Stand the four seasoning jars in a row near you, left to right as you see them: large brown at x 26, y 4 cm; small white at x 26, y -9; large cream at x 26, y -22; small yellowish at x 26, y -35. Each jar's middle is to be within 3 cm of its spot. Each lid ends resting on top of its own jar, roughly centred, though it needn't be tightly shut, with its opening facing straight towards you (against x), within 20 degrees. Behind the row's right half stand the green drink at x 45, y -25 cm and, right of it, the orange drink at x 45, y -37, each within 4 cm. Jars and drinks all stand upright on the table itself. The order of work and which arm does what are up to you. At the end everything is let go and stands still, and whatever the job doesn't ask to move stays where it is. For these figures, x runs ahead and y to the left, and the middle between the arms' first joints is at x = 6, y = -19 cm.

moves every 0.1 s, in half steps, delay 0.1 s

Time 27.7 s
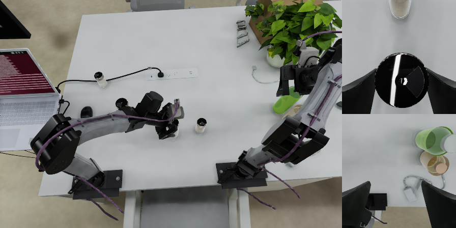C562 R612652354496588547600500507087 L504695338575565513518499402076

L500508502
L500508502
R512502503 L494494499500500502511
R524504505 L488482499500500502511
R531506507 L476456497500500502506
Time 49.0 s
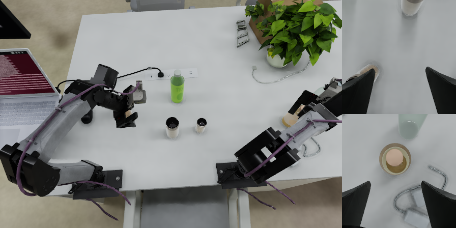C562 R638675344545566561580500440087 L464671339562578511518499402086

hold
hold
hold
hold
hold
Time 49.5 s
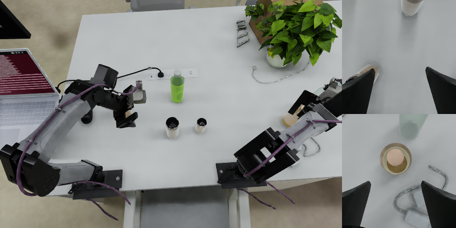C562 R637674344545565561581500441087 L464671339562578511518499402086

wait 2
R502530502
R502560504
R496570502
R496576502497500506500
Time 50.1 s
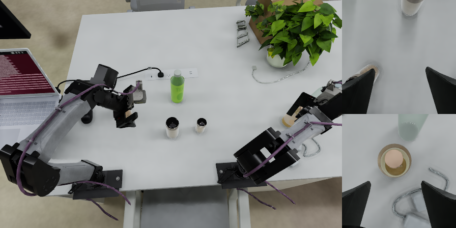C562 R638681344546564562581499441087 L464671339562578511518499402086

R500576504
R496564504495500506500
R502548514495500508500
R517526528
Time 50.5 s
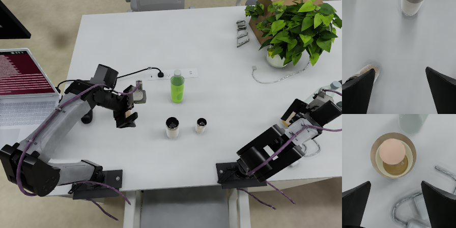C562 R639690344546564562581499441087 L464671339562578511518499402086

R521520532
R519512530
R523500529
R525490527
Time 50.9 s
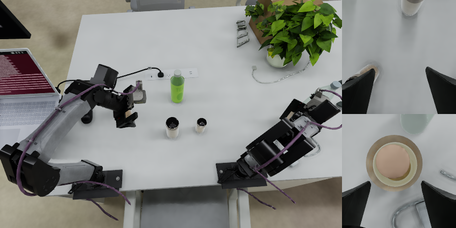C562 R640695347543566561581500442087 L464671339562578511518499402086

R525486527
R525484529
R525486529
R525488529
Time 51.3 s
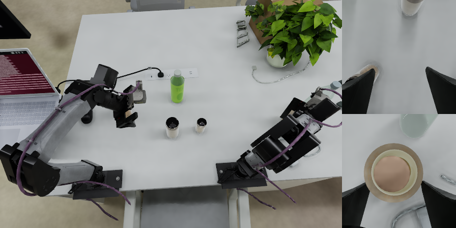C562 R642696350544566561581500442087 L464671339562578511518499402086

R522486522
R518484518
R516482516
R516482518
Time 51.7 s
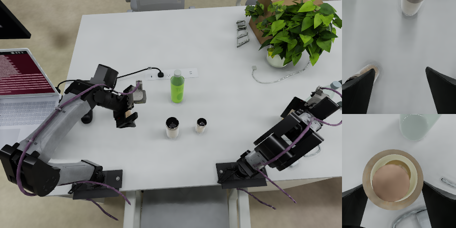C562 R642696351544567561581500441087 L464671339562578511518499402086

R514482518
R511486511
R506494505
R504498502
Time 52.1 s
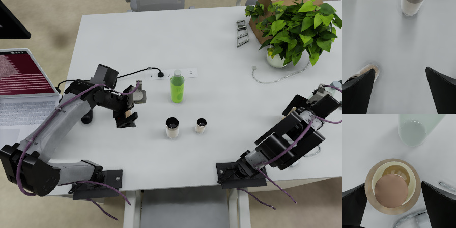C562 R644694352545565561580500441087 L464671339562578511518499402086

hold
hold
hold
hold
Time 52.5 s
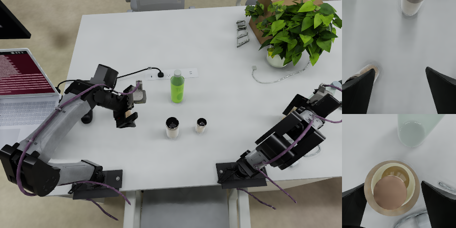C562 R644694353545565561580500440087 L464671339562578511518499402086

hold
R500500500500500500460
R500500500500500500460
R500500500500500500460
R500500500500500500460
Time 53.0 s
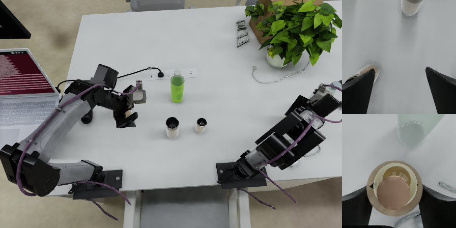C562 R645694353545565560580500440066 L464671339562578511518499402086

R500500500500500500460
R500500500500500500460
R498490500
R498480500500496500490
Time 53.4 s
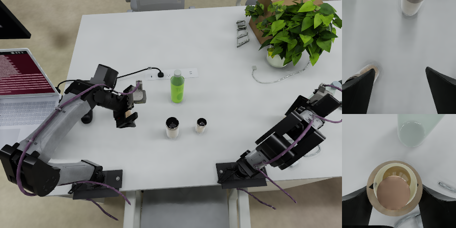C562 R644694353545566560580500440066 L464671339562578511518499402086

R494468503500492500490
R489454507502488496490
R476448514505484494490
R464444520507478493490
